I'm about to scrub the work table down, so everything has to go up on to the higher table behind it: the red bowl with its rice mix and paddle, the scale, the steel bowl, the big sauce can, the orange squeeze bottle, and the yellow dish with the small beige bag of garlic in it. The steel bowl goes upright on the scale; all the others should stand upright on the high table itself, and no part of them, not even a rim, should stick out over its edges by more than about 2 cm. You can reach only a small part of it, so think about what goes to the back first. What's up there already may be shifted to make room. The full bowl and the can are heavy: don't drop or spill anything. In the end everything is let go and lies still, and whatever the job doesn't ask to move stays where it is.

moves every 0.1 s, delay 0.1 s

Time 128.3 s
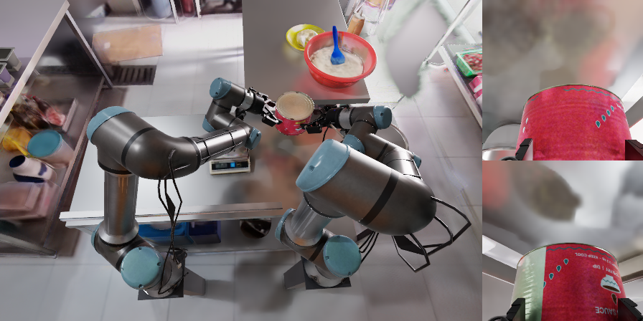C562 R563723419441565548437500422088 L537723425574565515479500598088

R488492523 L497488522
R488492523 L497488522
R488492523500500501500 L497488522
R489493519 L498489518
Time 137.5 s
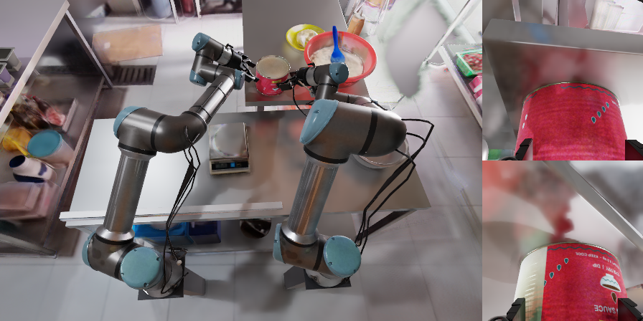C562 R544726477447564555429501430088 L516724485576564512485499599088

R494502492499515501500 L485479498
R493501493499515501500 L485478497
R493501494500514500500 L486480496
R493501495500514500500 L486481495
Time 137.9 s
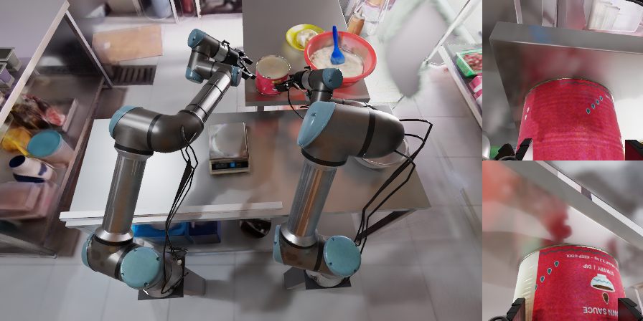C562 R543727475453564561421500439088 L513720485576564512485499599088

R493501495500514500500 L486480494
R492501495500515500500 L485480493
R493501495500514500500 L486481493
R492501495500514500500 L486481492
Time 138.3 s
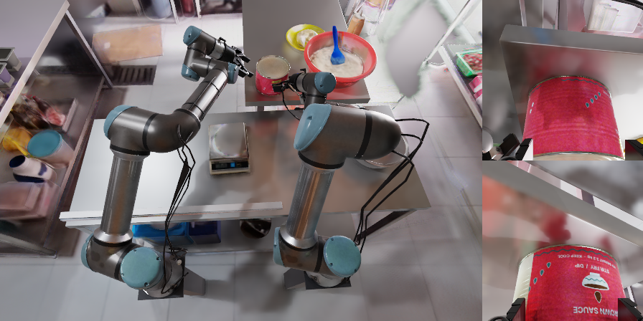C562 R541727474462564566413500450088 L509715484576564512485499599088

R492501495500514500500 L487480492
R492501496500515500500 L486480492
R493501496500514500500 L487481492
R493501503500512500500 L489483493500500500460
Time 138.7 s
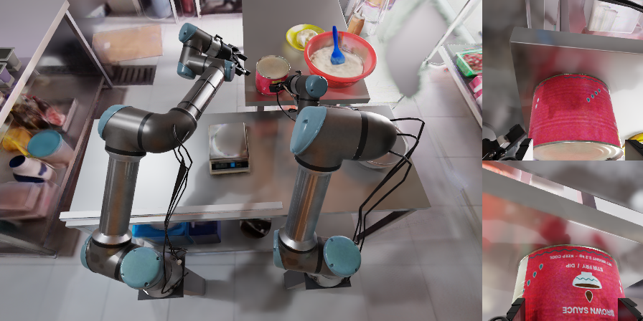C562 R539727473470564570408500461088 L506711482576564512485499599088

R494501509500509500500 L490484493500500500460
R494501516500507500500 L491486494500500500460
R494501520500506500500 L492486494
R495502523500506500500 L492487494500500500460
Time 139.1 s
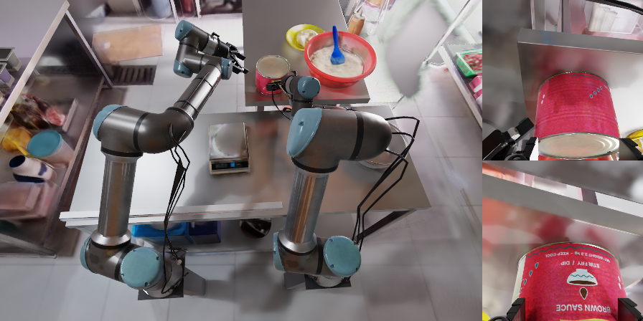C562 R538726475476564573405500468088 L503708481576564512485499599063

R495502524500505500500 L492487494500500500460
R495502522499505500500 L493488494500500500460
R495503522499505500500 L492488494500500500460
R495503522499505500500 L492488494500500500460
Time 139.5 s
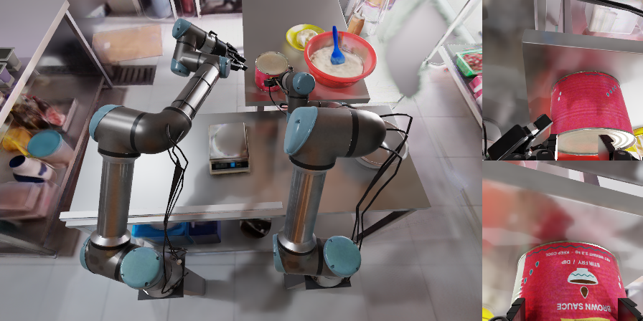C562 R536726480478564574404500472088 L502706480576564512485499599037

R495503523500505500500 L492487494500500500470
R495503524500505500500 L492487494500500500485
R495503524500505500500 L492486494501500500492
R495503524500506500500 L491486494501500500495
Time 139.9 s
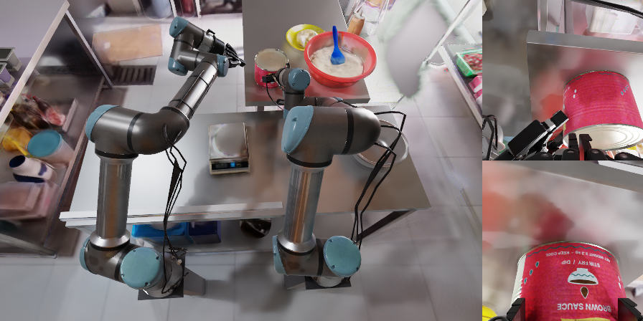C562 R535726486481564574403500476088 L500703478576564512485499599004

R496502519500505500500 L493489495
R496503519499505500500 L493489495
R496502520499504500500 L493489495
R496503521499505500500 L493488494
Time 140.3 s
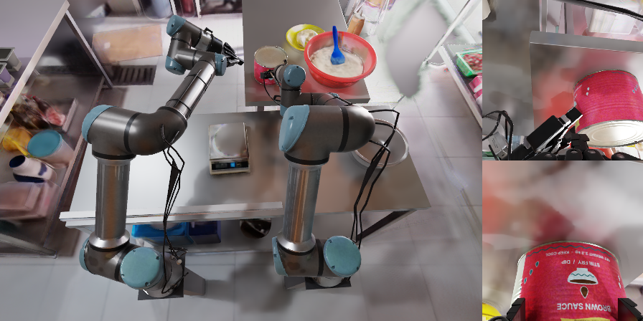C562 R534726491485564575402500480088 L498701477576564512485498599001

R495503523500505500500 L492487494
R495503523500505500500 L492487493
R495503524500505500500 L492487493
R496503519500504500500 L493489495
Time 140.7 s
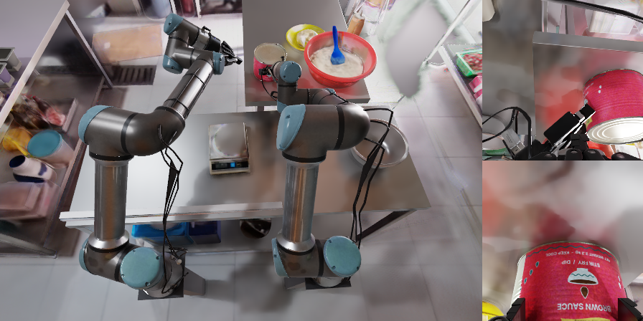C562 R533726496488564576401500484088 L496698476576564512485498599001

R496503519500504500500 L493489495
R496503520499504500500 L493489495
R495503521499505500500 L493488494
R495503523499505500500 L492488494
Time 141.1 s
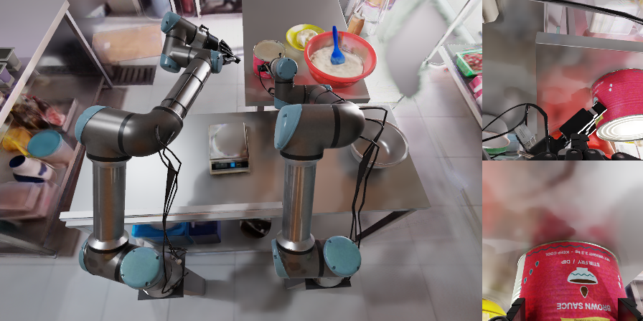C562 R532726501490564576401500487088 L495696475576564512485498599001

R495503523500506500500 L492487493
R495503524500506500500 L492487493
R496503519500504500500 L493489494
R496504519500504500500 L493489494
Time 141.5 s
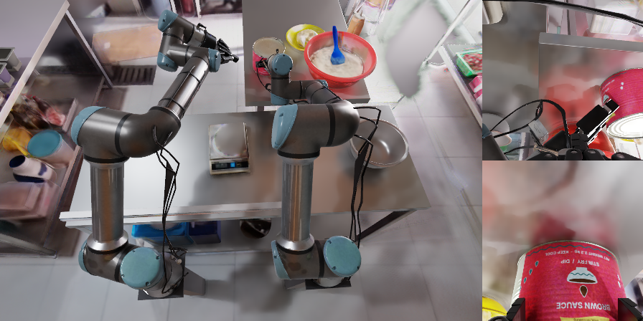C562 R531726507494564577400500493088 L493693473576564512485498599001

R496504520499504500500 L493489495
R495504521499505500500 L493488494
R495504523499505500500 L492488494
R495504523499505500500 L492487494
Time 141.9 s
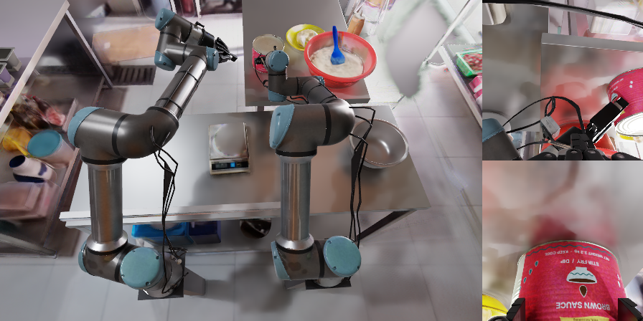C562 R530726512497564577400500496088 L491691472576564512485498599001

R495504524500505500500 L492487494
R496504519500504500500 L493489494
R495503520500505500500 L493489494
R495504520500505500500 L493489494
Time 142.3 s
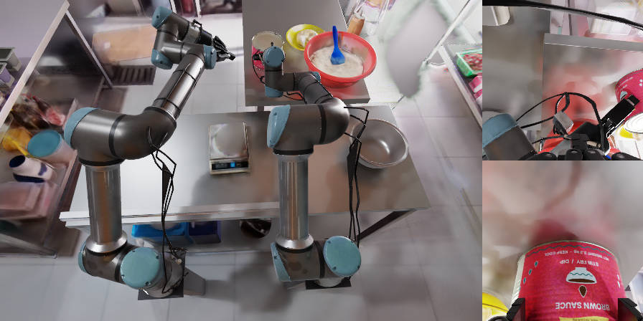C562 R529726517499564577400500499088 L490689471576564512485498599001

R495504521499505500500 L493488494
R495504522499505500500 L492488494
R495504522499505500500 L492488494
R496504522500505500500 L493488494
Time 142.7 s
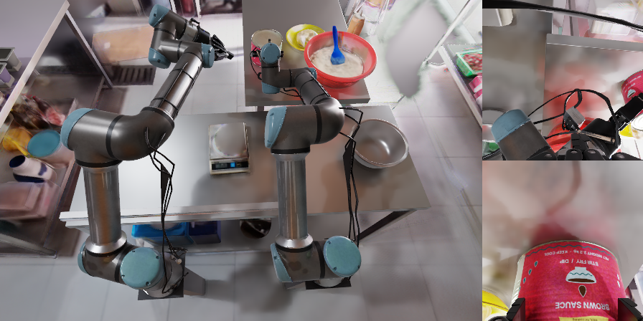C562 R528726522503564577400500504088 L488687470576564512485498599001

R496504520500504500500 L493489494
R496503519500504500500 L494490495
R496504517500504500500 L494491495
R497504515499503500500 L495491495
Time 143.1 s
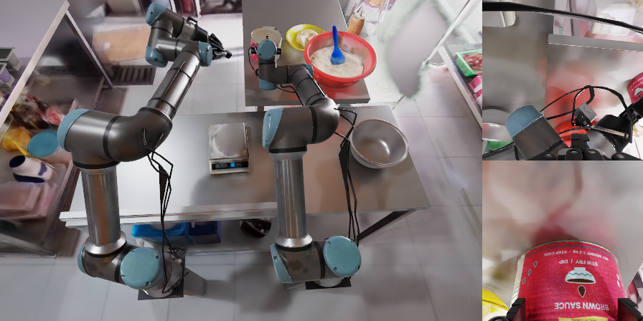C562 R527726528506564577400500508088 L486684469576564512485498599001

R497504513499503500500 L495492496
R497504512 L496492496
R497504511500502500500 L496493496
R498504510 L497494497
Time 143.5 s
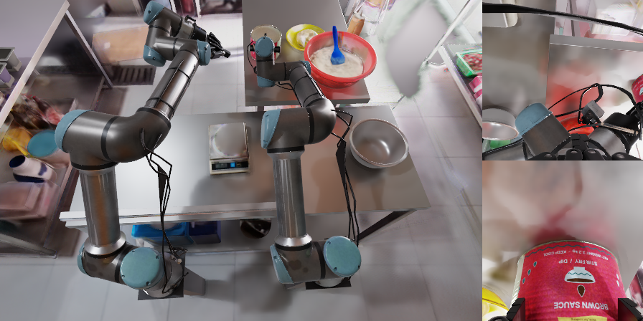C562 R526726531507564576401500510088 L485683468576564512485498599001

R498504509500502500500 L497494497
R498504508 L497495497
R498504507 L497495497
R498504506499502500500 L497495497
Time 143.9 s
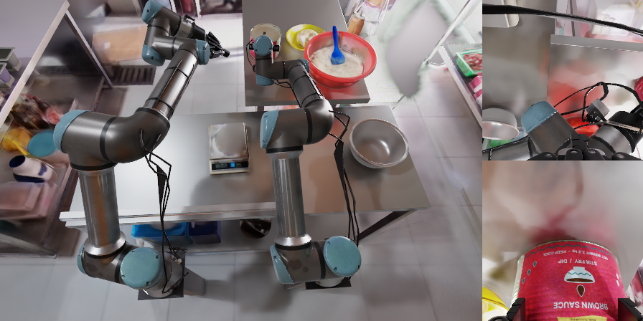C562 R525726533508564576401500511088 L484682468576564512485498599001

R498504506 L498495497
R498504505 L498495498
R499504505 L498496498
R499504504 L498496498
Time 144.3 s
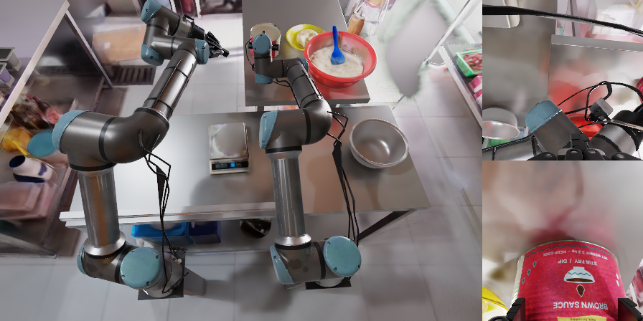C562 R525726534509564576401499512088 L484681467576564512485498599001

R499504504500501500500 L499496498
R499504504 L499496498
R499504504 L499496498
R499504504 L498496498
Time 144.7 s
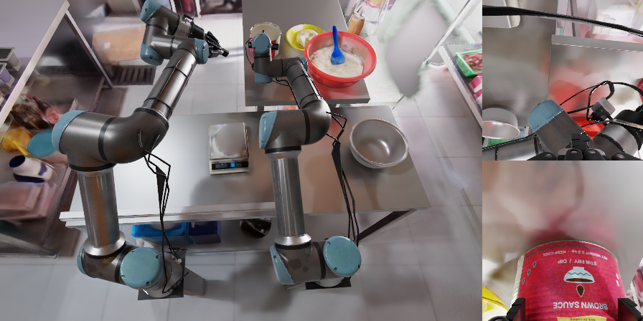C562 R525726535510564576401499513088 L484681467576564512485498599001

R499504504500501499500 L498496498
R498504504 L498497498
R498504504 L499497498
R498504504499501500500 L499498499
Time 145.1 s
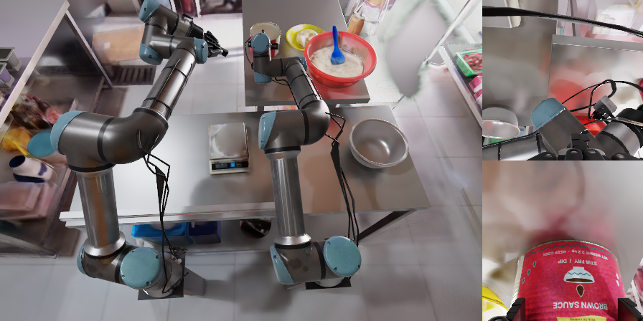C562 R525726536510564576401500514088 L483680467576564512485498599001

R499504503 L499498499
R499504502
R499504501
R499504500
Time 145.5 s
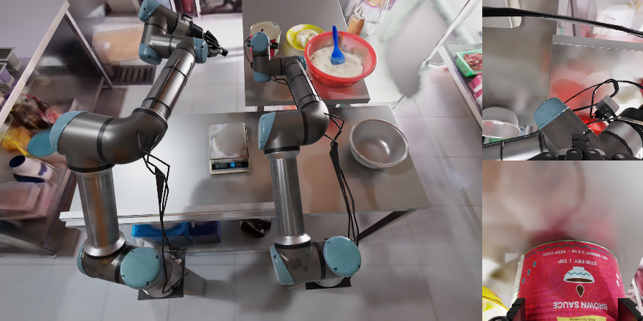C562 R525726537511564576401500514088 L483680467576564512485498599001

R500504500
R500504499
R500502499
hold
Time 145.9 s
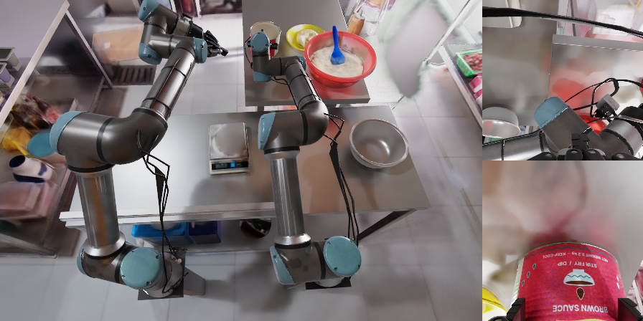C562 R525727537511565575401500515088 L483679466576564512485498599001

hold
hold
hold
hold
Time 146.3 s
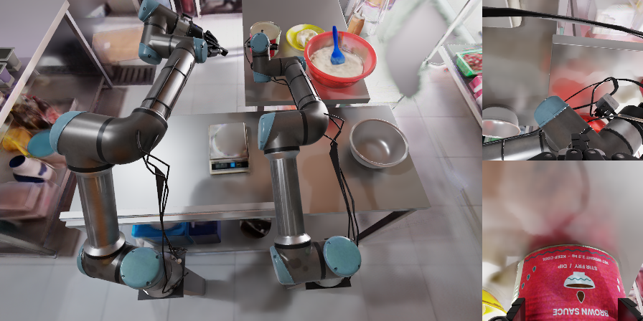C562 R525728537511565575401500515088 L483679466576564512485498599001

R500498501
R499492495
R498487490501501499500
R497477480
R496469471
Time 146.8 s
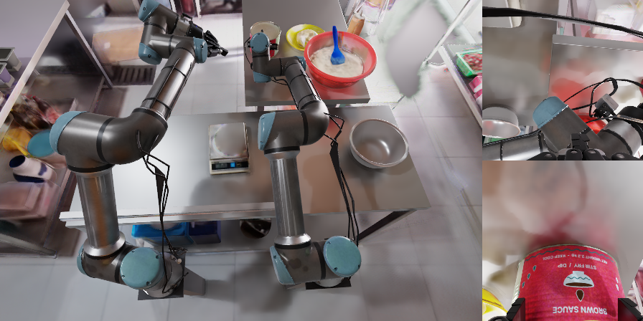C562 R524726536511565575401500515088 L483679466576564512485498599001

R498456460500501500460
R500446451500500500460
R504439444500500500460
R507434441
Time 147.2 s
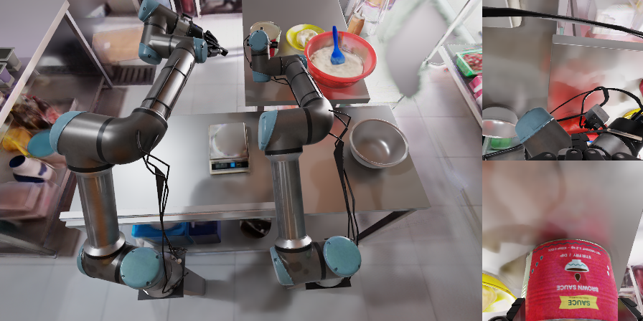C562 R524715526512564576401500515076 L483679466576564513485498599001

R506449454500500500460
R505465468500500500460
R503481481500500500460
R502491491500500500460
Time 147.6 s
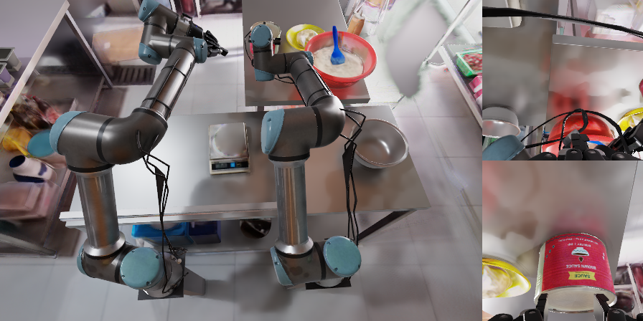C562 R525703515512564576401500515039 L483679466576564513485498599001

R501496496500500500461
R501498498500500500476
R501499499500500500489
R501500500500500500493
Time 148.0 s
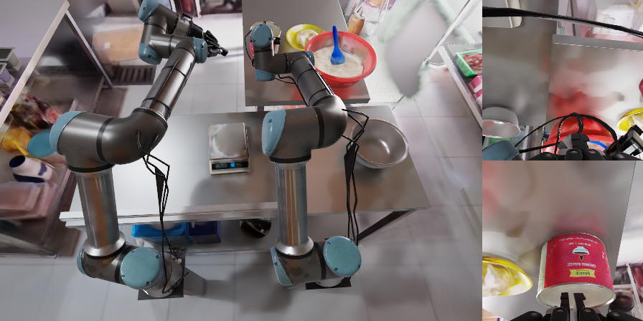C562 R525702514512564576401500515005 L483679466576564513485498599001

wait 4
L500502500
L501507499499499501500
L501515497499497502500
L500525495499494503500
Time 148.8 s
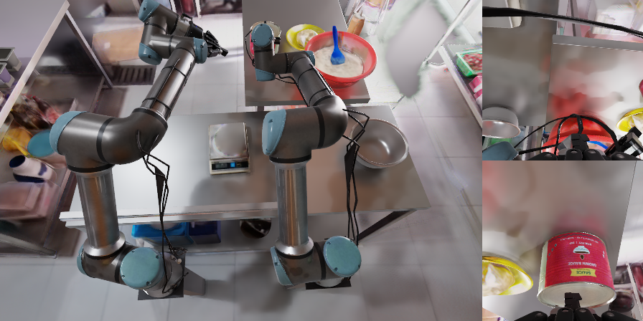C562 R526702514512564576401500515000 L483681466576564513485498599001

L501535491499492504500
L499543487499489505500
L498551482499487505500
L496558477499485506500
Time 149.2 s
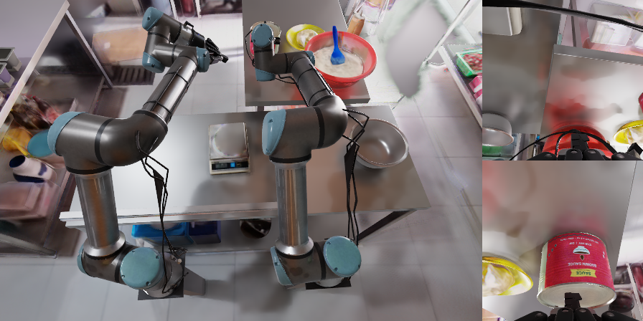C562 R526702514512564576401500515000 L483690464572567517478499597001

L493562471499482506500
L490565464500480505500
L486566458500478504500
L482565451501477503500
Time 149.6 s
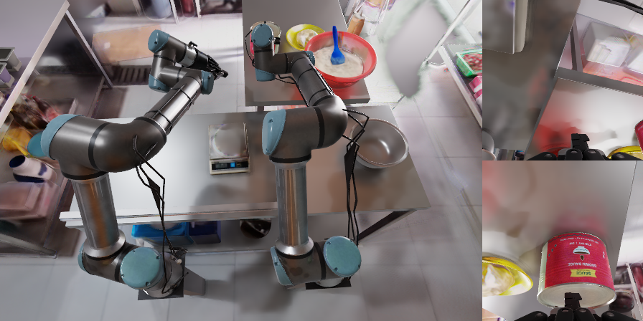C562 R526702514512564576401500515000 L481705457566570527463498593001

L477563444501475502500
L472559438502475501500
L468553432502474500500
L464547428503474498500
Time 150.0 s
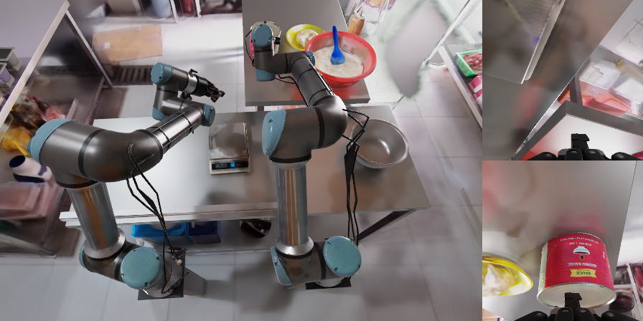C562 R526702514512564576401500515000 L475721444557571541445497584001

L460540425503474497500
L458533424504475495500
L456526424504476494500
L456519427504478494500
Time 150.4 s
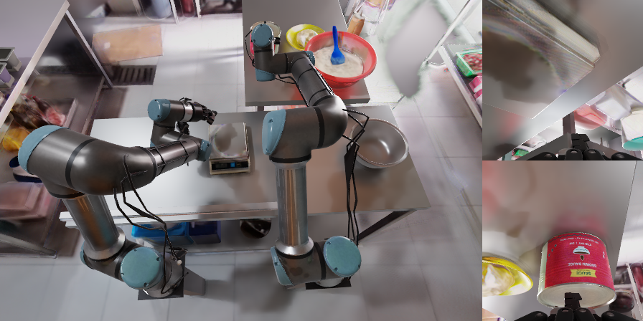C562 R526702514512564576401500515000 L466731426549569554428496570001

L457513431504480493500
L460508438504482494500
L465505446503485494500
L471502456503488495500
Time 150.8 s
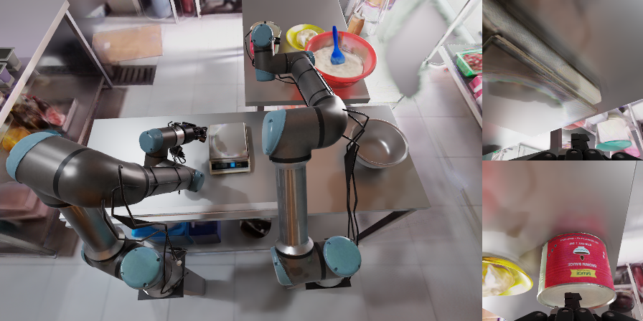C562 R526702514512564576401500515000 L456734410543564564418498557001

L479501468502491496500
L487500479502494497500
L493499488501497498500
L496499494
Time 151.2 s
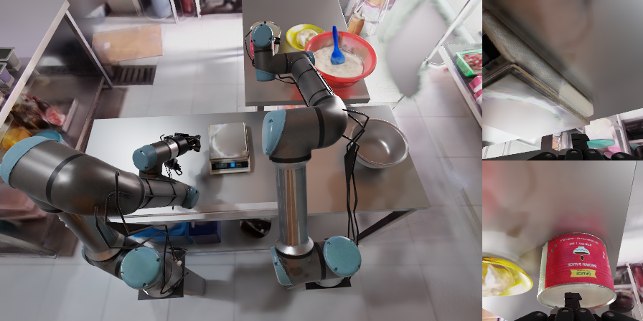C562 R526702514512564576401500515000 L452734403540562567414500551001

L498499497
hold
hold
hold
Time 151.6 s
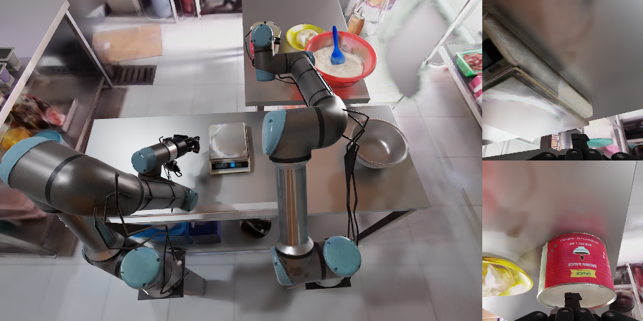C562 R526702514512564576401500515000 L451734401540561568414500551001

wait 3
R500501499
R500505495499498500500
R500510488499495500500
R501517479498492500500
R502523469497488500500
R501529457496485500500
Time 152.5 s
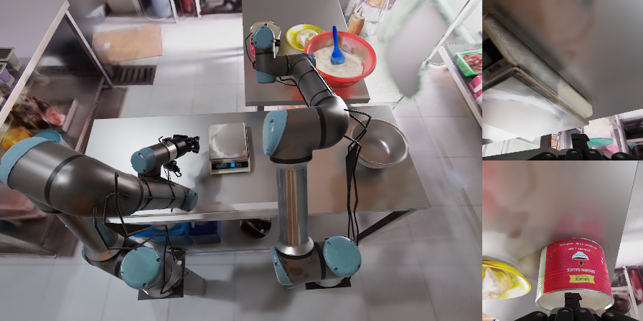C562 R525705511508565575401500511000 L451734401540561568414500551001

R500534445496482499500
R499538433496479500500
R497541420497477500500
R495542408497475500500
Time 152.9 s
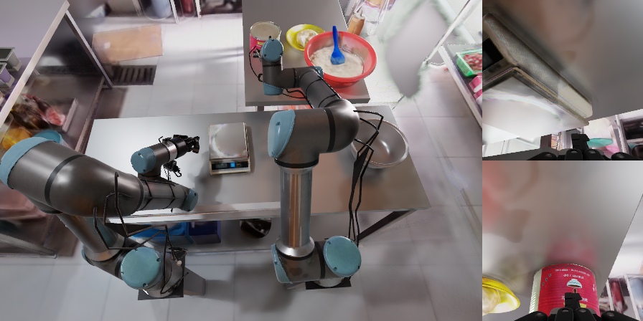C562 R526713497497568573400501495000 L451734401540561568414500551001

R492542397498474500500
R490540387500473501500
R486538379501473501500
R483534373502473502500
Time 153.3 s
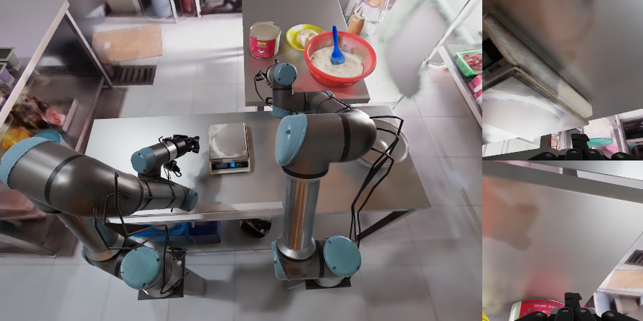C562 R524722476483569570403500476000 L451734402540561568414500551001

R486525401502479502500
R484522400503480502500
R483519399503481502500
R480517394504481502500
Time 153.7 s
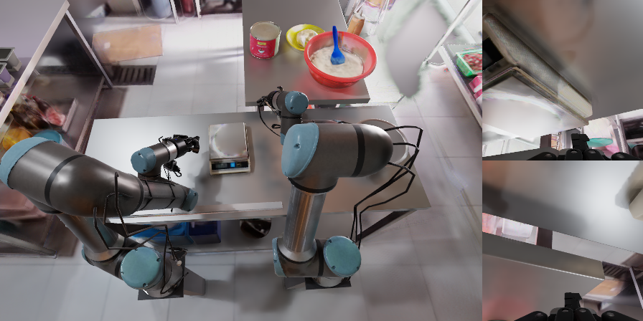C562 R520730446467567566410499456000 L451734402540561568414500551001

R479515392505481503500
R479512397505482503500
R480509408505484503500
R483506424504487502500
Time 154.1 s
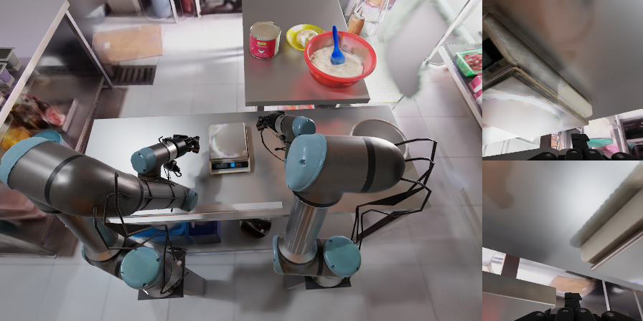C562 R516733424456564563417499444000 L451734402540561568414500551001

R487504444503491501500
R492502464502494501500
R495501480501497500500
R498501490
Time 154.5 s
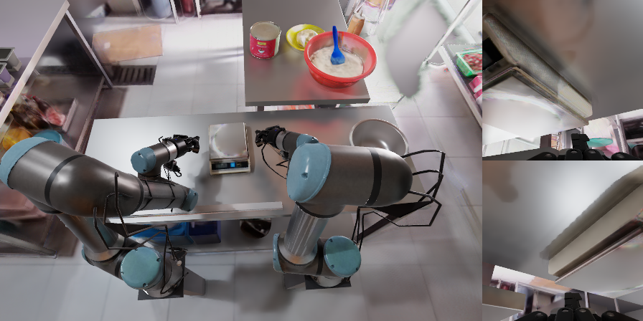C562 R513734408450562560423500436000 L451734402540561568414500551001

R499501496
hold
hold
hold
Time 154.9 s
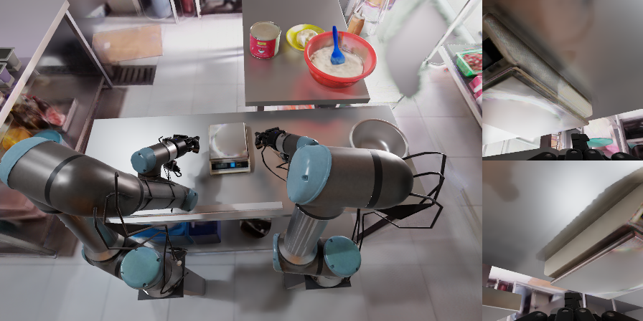C562 R513734407450562560423500436000 L451734402540561568414500551001

hold
R500506500 L501506500
R500512500 L501512500
R500518500 L501518500
R500522500 L501522500
R500524500 L501524500
R500523500 L501523500
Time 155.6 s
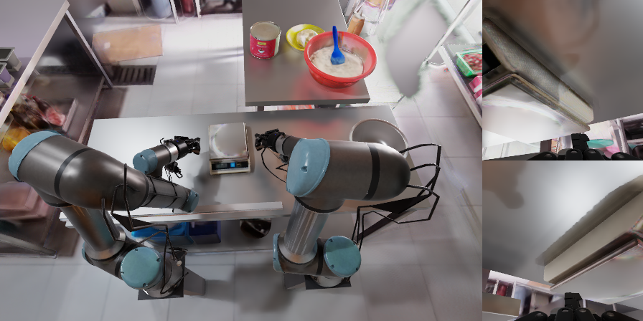C562 R513738407450562560423500436000 L451738402540561568414500551001

R499523501 L502523502
R498523503 L503523503500499501500
R497523504 L504523504
R496523505 L504523505
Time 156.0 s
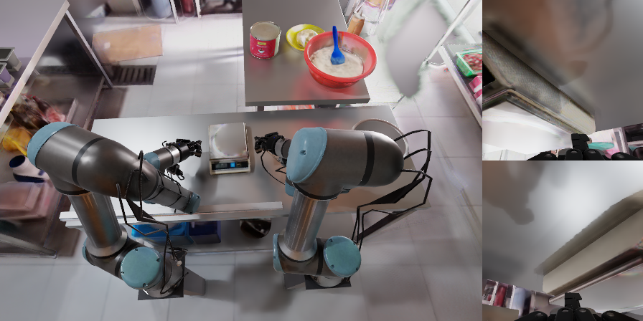C562 R512744407450562560423500436000 L452744402540562568414500550001

R495522506500500501500 L504521506
R495521505 L504520506
R496517505 L503516505
R496515504 L504515504
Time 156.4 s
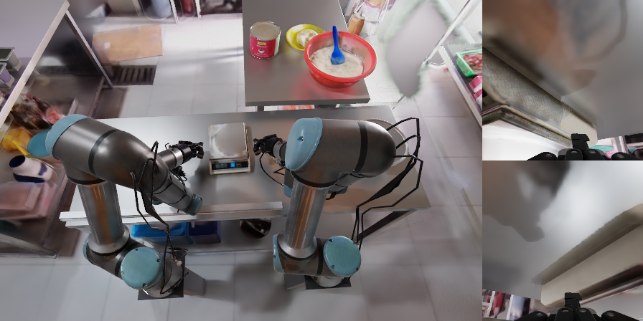C562 R511749408449562560423500436000 L453749403539562568413499550001

R495513504 L505513504
R495512503 L506512504
R494511503 L506512504
R494511503 L506511503
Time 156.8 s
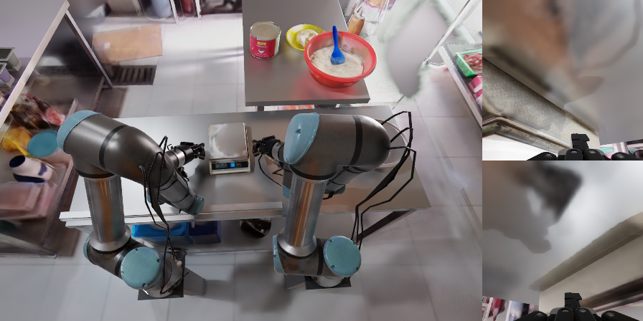C562 R510752409449562560423500436000 L454752404539562568413499550001

R495510503 L505510503
R495509503 L504509503
R496508503 L504508503
R496507503 L504507502
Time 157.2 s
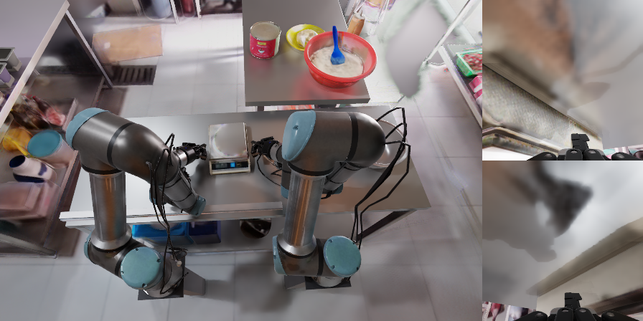C562 R509755409449562560423500436000 L455755405539562568413499550001

R497506502 L503506502
R497506502 L503505502
R497505502 L503505502
R497505502 L503505502
